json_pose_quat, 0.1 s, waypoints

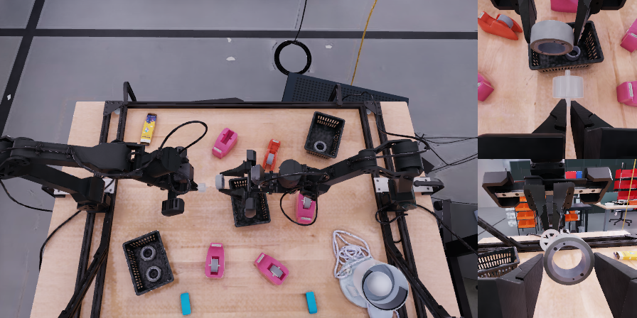R 14 75 173, 4 100 -5, 100 -4 -3, 41. L -1 157 173, 0 -64 -77, -100 0 0, 3. Camera -302 61 1060, 40 -3 -92, -1 -100 3
{"right": {"position": [0.014, 0.075, 0.173], "rotation": [0.486, -0.530, -0.494, -0.489], "gripper": 0.041}, "left": {"position": [-0.001, 0.157, 0.173], "rotation": [0.239, 0.667, -0.664, 0.239], "gripper": 0.003}}

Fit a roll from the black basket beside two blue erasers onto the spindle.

{"right": {"position": [0.000, 0.074, 0.178], "rotation": [0.497, -0.504, -0.500, -0.499], "gripper": 0.000}, "left": {"position": [-0.001, 0.156, 0.173], "rotation": [0.239, 0.668, -0.662, 0.240], "gripper": 0.000}}
